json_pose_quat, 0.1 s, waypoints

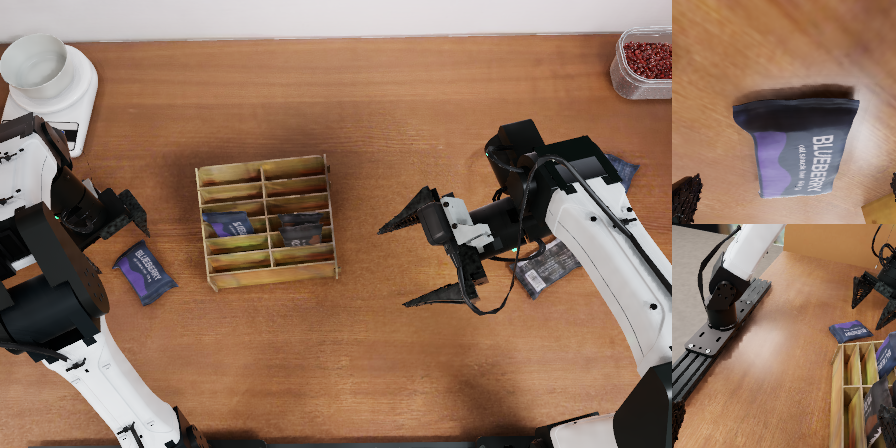R 218 -32 256, -25 92 -31, 96 29 6, 86. L 316 384 49, -22 -22 -95, 64 -77 3, 86. Camera 15 35 901, 37 1 -93, -1 -100 -2
{"right": {"position": [0.218, -0.032, 0.256], "rotation": [0.457, -0.471, -0.659, -0.368], "gripper": 0.086}, "left": {"position": [0.316, 0.384, 0.049], "rotation": [0.066, 0.929, 0.336, -0.142], "gripper": 0.086}}

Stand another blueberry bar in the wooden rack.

{"right": {"position": [0.219, -0.032, 0.256], "rotation": [0.454, -0.473, -0.658, -0.370], "gripper": 0.087}, "left": {"position": [0.316, 0.379, 0.024], "rotation": [0.065, 0.925, 0.338, -0.163], "gripper": 0.078}}
